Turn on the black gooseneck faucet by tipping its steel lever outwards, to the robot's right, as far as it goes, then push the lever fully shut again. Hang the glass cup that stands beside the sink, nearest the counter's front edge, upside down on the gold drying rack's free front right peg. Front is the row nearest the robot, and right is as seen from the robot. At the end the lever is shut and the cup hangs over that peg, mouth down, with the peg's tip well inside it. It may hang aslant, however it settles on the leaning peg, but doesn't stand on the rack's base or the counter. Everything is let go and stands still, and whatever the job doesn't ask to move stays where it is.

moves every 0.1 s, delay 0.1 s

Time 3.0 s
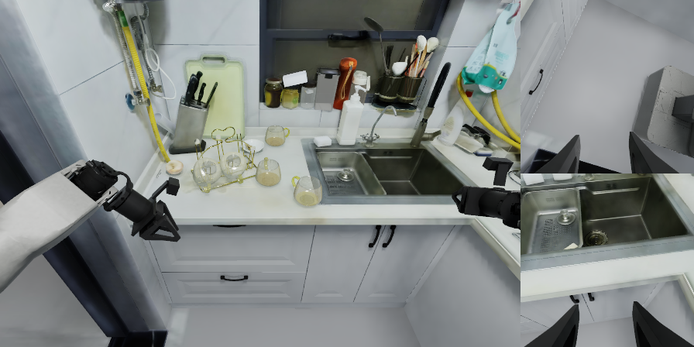C536 R631615378509553584599501488044e653610230 L447624353561580499529477407039e372594255 E500536

R506489501503501498500 L499475502499515504500e502478523
R501494501 L500480501499515505500e503480522
R498500500e508489499 L501484501499513504500
R497503499e509487499 L502486501500512503500
R502498500 L503490502501507502500
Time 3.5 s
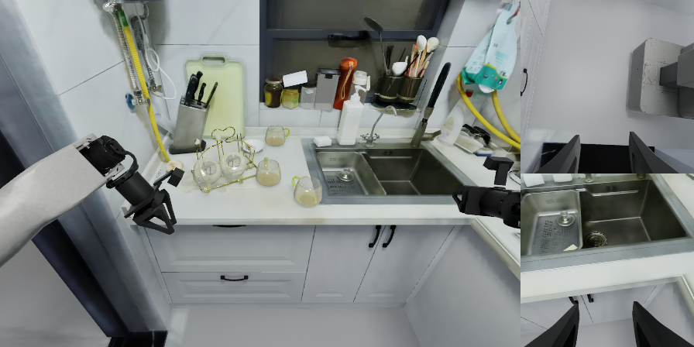C536 R632614378510552585599500488044e656606229 L447616353553583483508475404039e373585264 E500536

R505494502 L502494499500508503500e500483511
R500501501 L502494497499512504500e501478514
R498507499 L501492497499513504500e502478515
R499505499e505493499 L501485502501508501500
R501503499e505493499 L502486504502503499500
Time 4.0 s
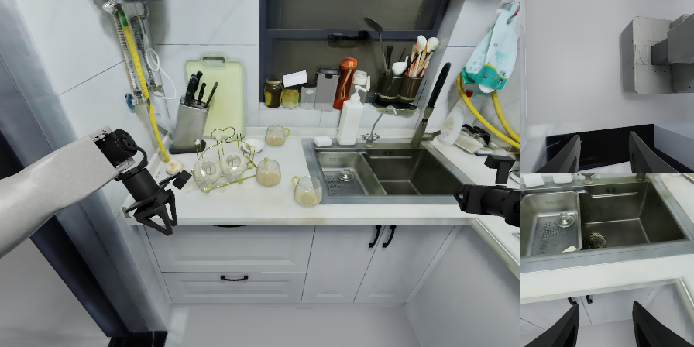C536 R633612378511550586599500487044e657604229 L447615352545586475496473404039e374580269 E500536

L502496500
L501505497
R498502500 L501504498
R498503500 L501501498
R499502500
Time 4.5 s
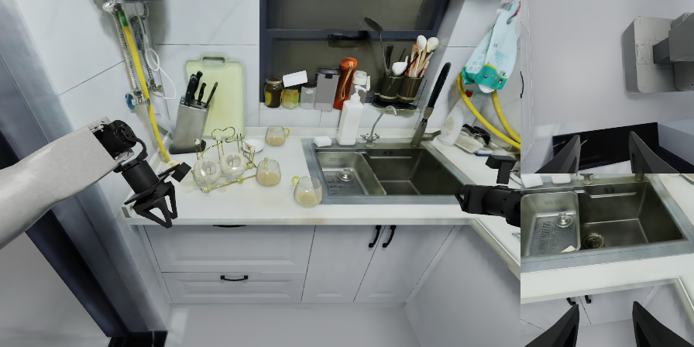C536 R633612378512550586599499487044e659602229 L447613353545586475495475403039e375578270 E500536

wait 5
R499502500
R499502500
hold
hold
hold
B503496501
B506492502
B509488502
R501502500 B511485502
R501502500 B512484502
R501502500 B513484502
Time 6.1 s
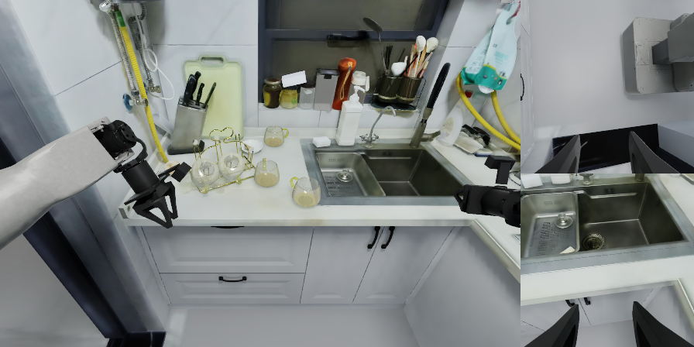C536 R635611383510550586599500488044e662601234 L450612355546585475496475403039e378578272 E500536

B513484502
B513484502
R500502500 B513484502
B513484503
B512484503
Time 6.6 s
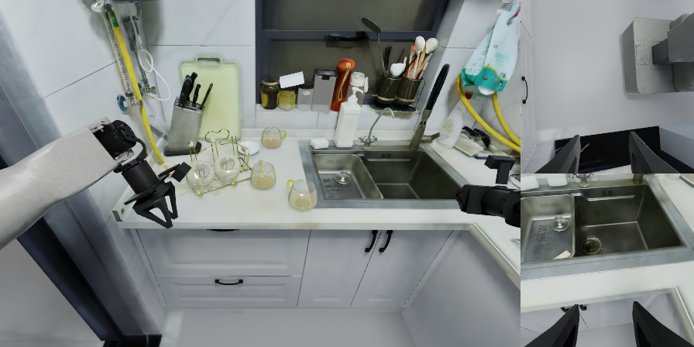C535 R640608379512550586599500487044e665598230 L455609354545585475494475403039e382575272 E500536

B512484503
B512484502
B513484502
B513484502
B513484502
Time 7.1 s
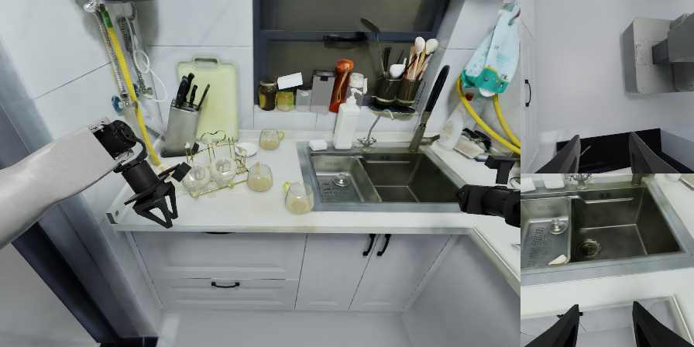C536 R637610378513550586599500486044e660600228 L450611355545585474493475404039e377577273 E500536

B513484502
B512484503
B512484502
B512484502
B513484503
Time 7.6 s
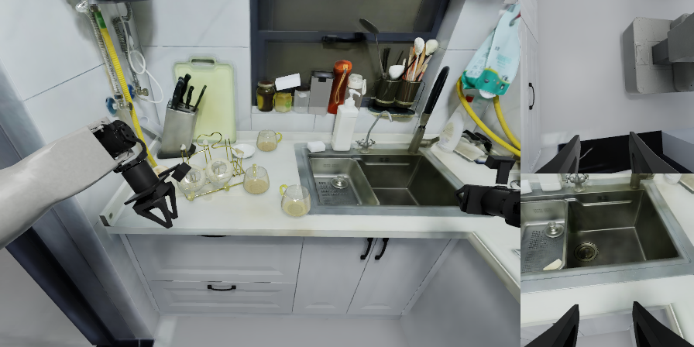C536 R635613378511550586599500487044e661603229 L450614352545585475494475403039e377580270 E500536

B513484502
B513484502
B513484502
B513484502
B513484503
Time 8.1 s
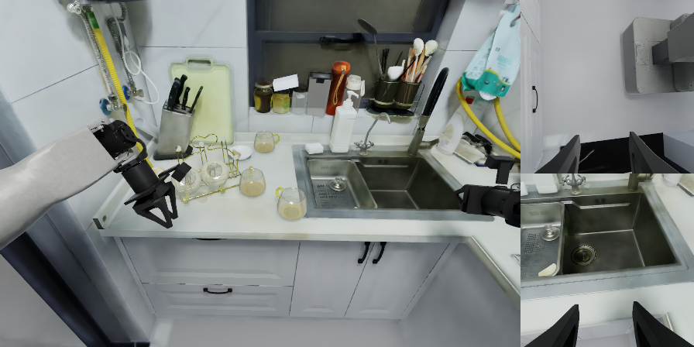C536 R637614380512550586599500487044e662604231 L451615355545585475494475403039e378581273 E500536

B512484503
B512484502
B512484502
B512484502
B513484502
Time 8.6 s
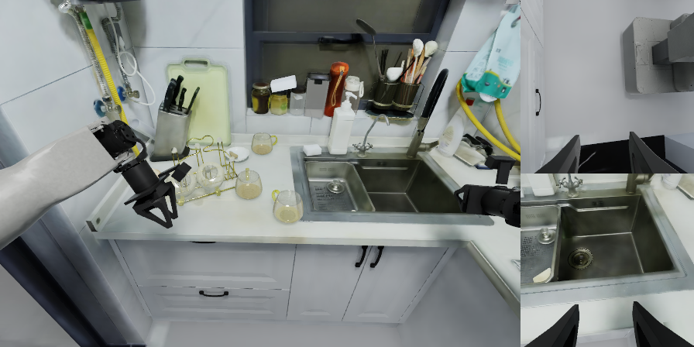C536 R637613379511550586599500487044e662603230 L451614353545585475494475403039e378580271 E500536

B513484503
B513484503
B513483502
B513483502
B512483502
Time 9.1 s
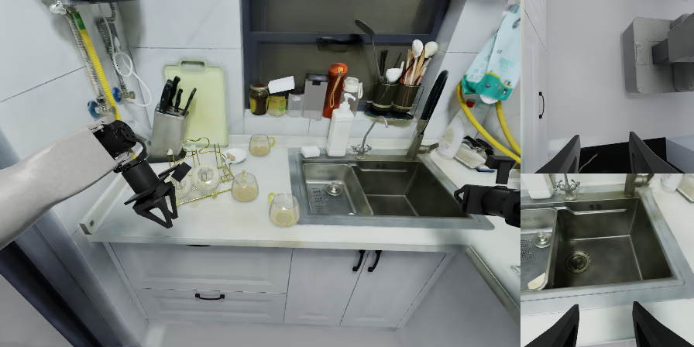C536 R637611378513550586599500485044e660601229 L451612356545585474493475404039e377578275 E500536

B512484502
B512484502
B513484503
B513484503
B513484502
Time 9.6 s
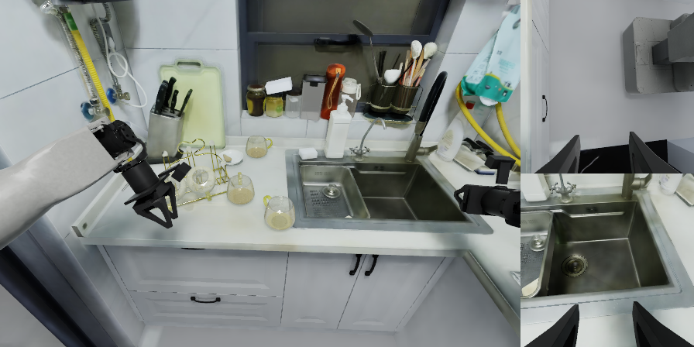C536 R637610379512550586599500486044e661600230 L451611355545585475494475403039e377577273 E500536

B513484502
B512484502
B512484502
B512484502
B513484503
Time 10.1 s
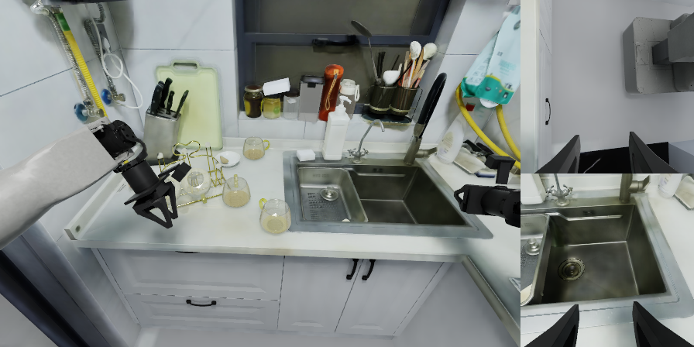C536 R636611380511550586599500487044e662601231 L450612355546585475495475403039e378578272 E500536

B513484503
B513484502
B513484502
B512484502
B512484502
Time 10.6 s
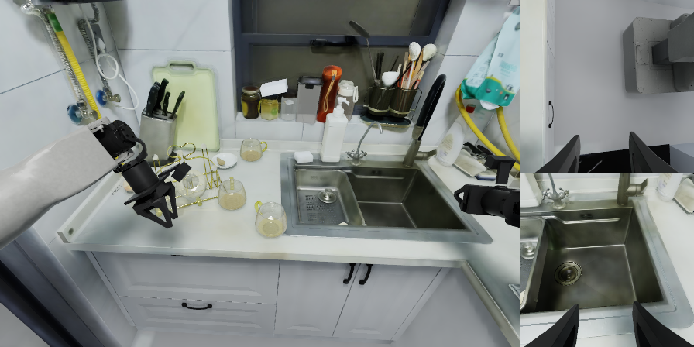C536 R637612380512550586599500486044e661602231 L451613356545585474494475404039e377579274 E500536

B512484503
B513484503
B513484502
B513484502
B513484502
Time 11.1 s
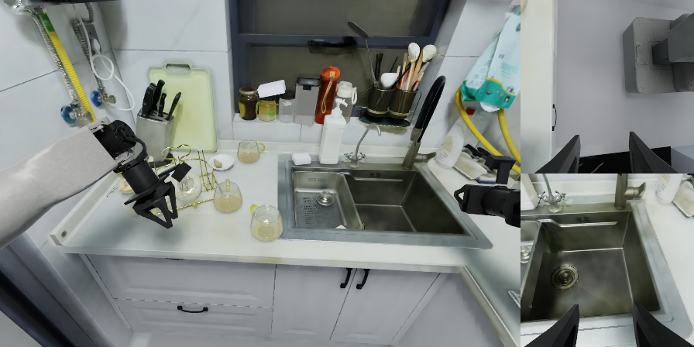C536 R636610379511550586599500487044e661601230 L450612353546585475495475403039e377577270 E500536

B512484502
B512484503
B512484503
B512484502
B513484502
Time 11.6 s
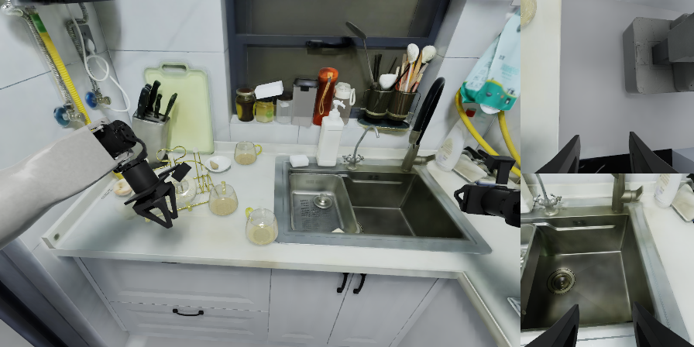C536 R635607381513550586599500486044e658597232 L449608358545585474493475404039e375574277 E500536

B513484502
B513484502
B513483502
B512483503
B512484503
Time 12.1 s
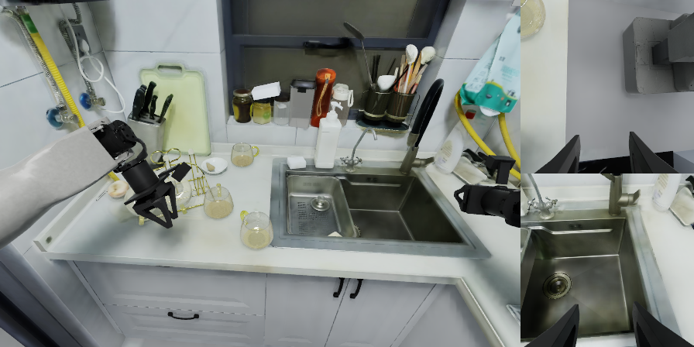C536 R637611381511550586599500488044e664601232 L452612354546585475495475403039e380578271 E500536

B512484502
B512484502
B513484502
B513484502
B513484502
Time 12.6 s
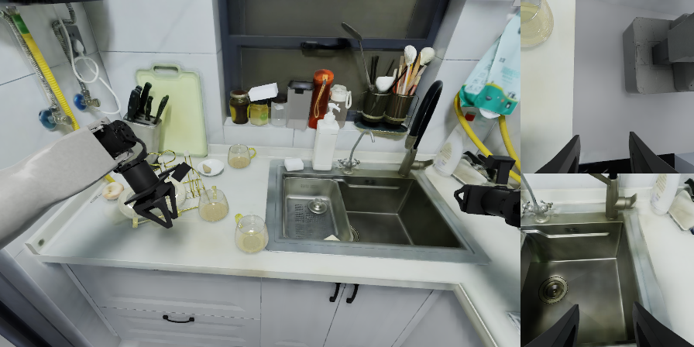C537 R633608378513550585599500485043e656598229 L447609356545585474493475404039e373575275 E500536

B513484503
B512484503
B512484502
B512484502
B512484502
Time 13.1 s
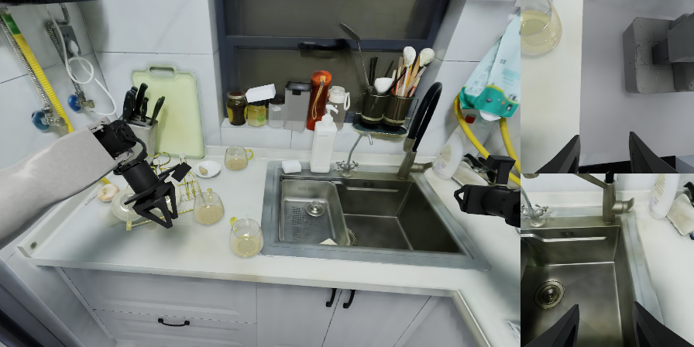C536 R635611380511550586599500487043e661601231 L450612354546585475495475403039e377578272 E500536

B513484502
B513484502
B513484503
B513483503
B512483502
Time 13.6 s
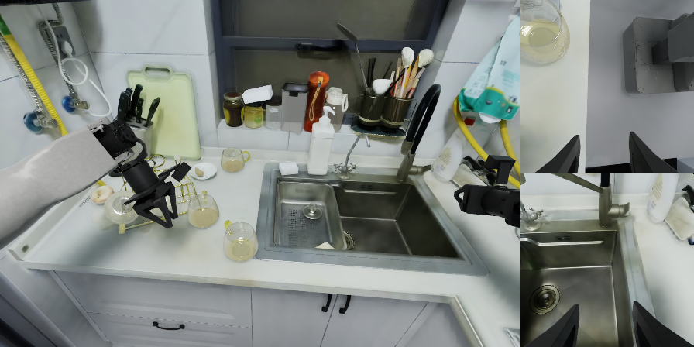C536 R636611382511550586599500488043e663601233 L451612355546585475495475403039e379578273 E500536

B512483502
B512484502
B512484502
B513484502
B513484503
